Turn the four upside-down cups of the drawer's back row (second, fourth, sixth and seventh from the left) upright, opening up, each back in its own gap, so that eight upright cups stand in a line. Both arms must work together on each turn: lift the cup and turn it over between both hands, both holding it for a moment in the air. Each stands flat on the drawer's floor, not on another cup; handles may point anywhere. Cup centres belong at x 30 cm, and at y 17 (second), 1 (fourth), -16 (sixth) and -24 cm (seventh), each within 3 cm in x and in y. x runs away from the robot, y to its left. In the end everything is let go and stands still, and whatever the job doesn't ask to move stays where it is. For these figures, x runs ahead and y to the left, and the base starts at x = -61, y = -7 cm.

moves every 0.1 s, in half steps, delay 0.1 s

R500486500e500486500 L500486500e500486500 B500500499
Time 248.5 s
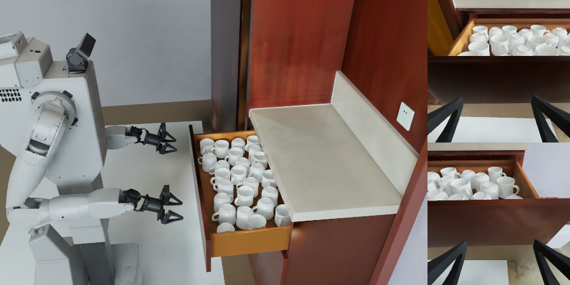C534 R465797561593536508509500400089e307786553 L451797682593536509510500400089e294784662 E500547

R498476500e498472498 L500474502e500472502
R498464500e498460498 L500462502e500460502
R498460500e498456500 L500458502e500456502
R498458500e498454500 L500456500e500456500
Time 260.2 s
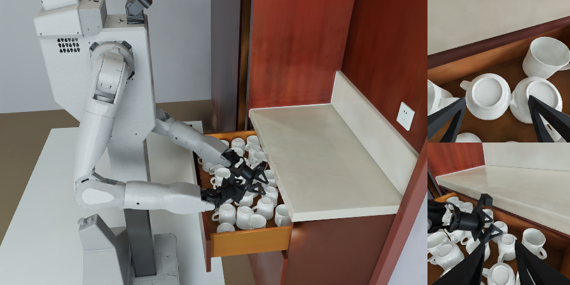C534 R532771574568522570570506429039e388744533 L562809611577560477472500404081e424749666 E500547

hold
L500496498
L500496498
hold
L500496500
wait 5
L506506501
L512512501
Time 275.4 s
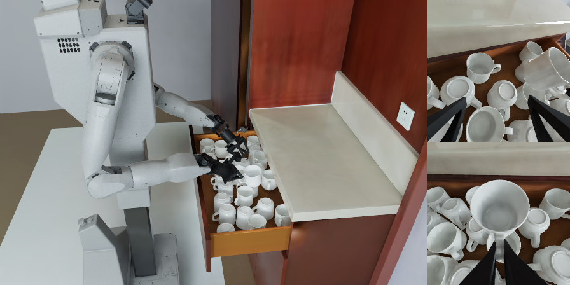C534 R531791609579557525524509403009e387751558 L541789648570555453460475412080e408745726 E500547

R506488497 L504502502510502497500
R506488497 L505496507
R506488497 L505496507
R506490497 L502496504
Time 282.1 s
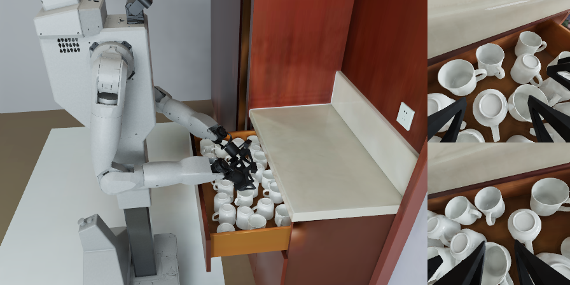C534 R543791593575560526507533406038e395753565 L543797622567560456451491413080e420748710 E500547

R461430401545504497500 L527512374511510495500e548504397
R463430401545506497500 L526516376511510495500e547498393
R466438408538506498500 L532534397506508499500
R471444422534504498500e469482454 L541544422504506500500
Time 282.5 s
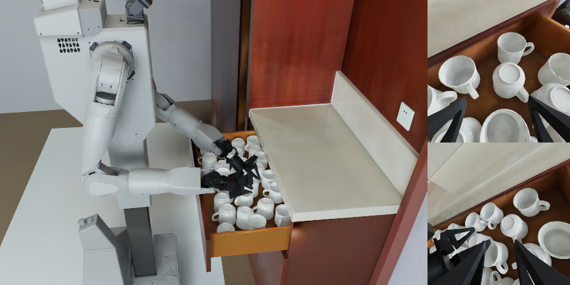C534 R537777571579548540504560420038e387751557 L548803599565562456445499417080e430748693 E500547

R478458447527502497500e478482449 L549532461
R483468456516500498500 L546524489
R491484471506500501500 L523512495
R496490498 L507502495
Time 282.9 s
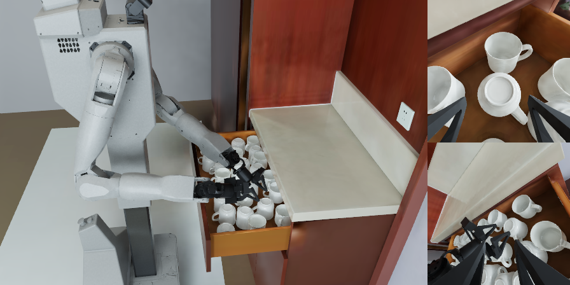C534 R534771561580541544503570429039e383749552 L556809595565563458445501417080e438746683 E500547

R497496508 L498498496
R500494502 L496496496
R500494500 L496496496
R500496500 L498496496
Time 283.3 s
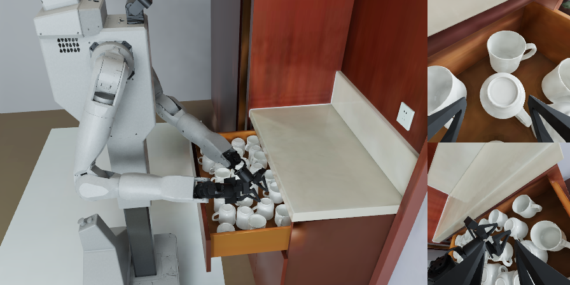C534 R534771562579541545504571429039e383749551 L556809595565563457445501417080e438746683 E500547

R500496500
R500496500
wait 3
L503504494
L506512487
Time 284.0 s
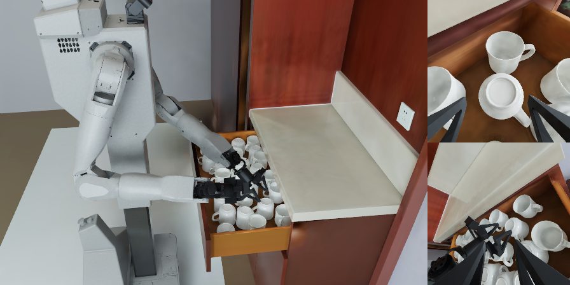C534 R534770562579541545504571430039e383749551 L556809594565562457444501417080e439745682 E500547

L510514483498502502500
L510510485
L515502492
L513498495
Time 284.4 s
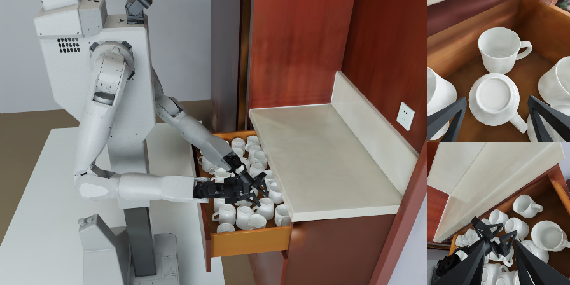C534 R534770562579541545504571430039e383749551 L557813591564562455444499417080e440745679 E500547

L510500497
L510504497
L512506497
L509502495
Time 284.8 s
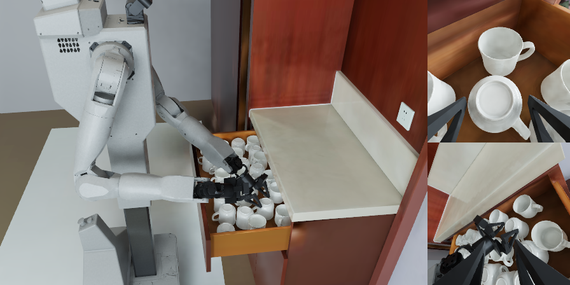C534 R534770562579541545504571430039e383749551 L558815591564562456444499417080e441744677 E500547

L506496497500500498460
L504494498500500498460e511492505
L504494498502500500460e511492507
L506494503502500500460
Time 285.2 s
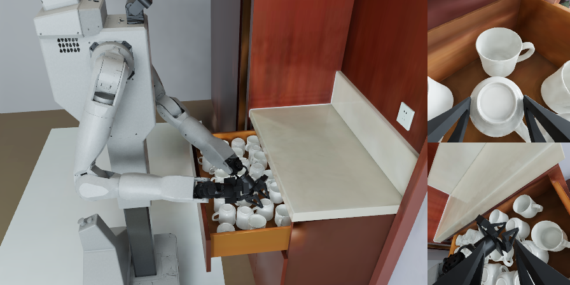C534 R534770562579541545504571430039e383749551 L558815589564562455443499418067e442743676 E500547

L508494505500500500460
L504496504
L504494502
L502496502
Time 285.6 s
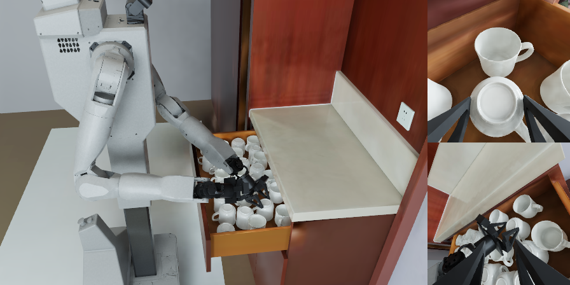C534 R534770562579541545504571430039e383749551 L559815590564562455443499418067e443743676 E500547

L502496500
hold
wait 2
L496482504498500498490
L491466505494500495490
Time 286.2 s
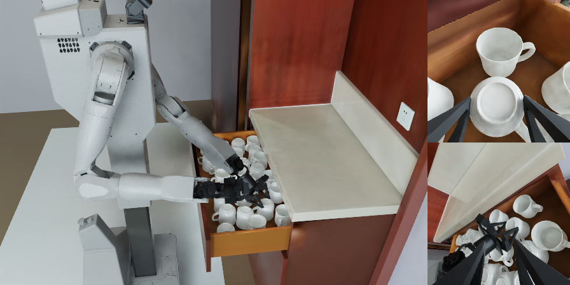C534 R534770562579541545504571430039e383749551 L559814590564563455443500418067e442744678 E500547

L485450508491500495490
Re494486463 L483444508489498495490
R495496508508502501500e490484465 L481444506489498493490
R487500511510500503500 L479450506491498493490
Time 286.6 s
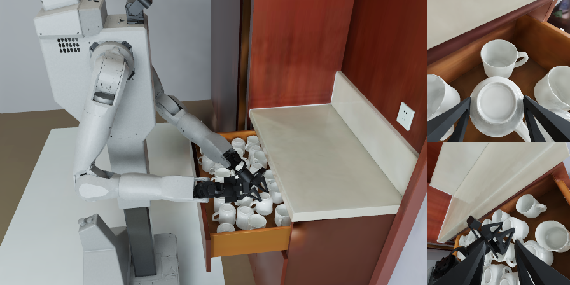C534 R533770565579539548505574433039e382748551 L556805593567557452443497418067e438746685 E500547

R478498520524502505500 L472438501487496494490
R469496541538502504500 L468428496483494494490
R457498558549504508500e461492528 L460410502471494493490
R451498563555504510500e453488525 L451400511461496492490
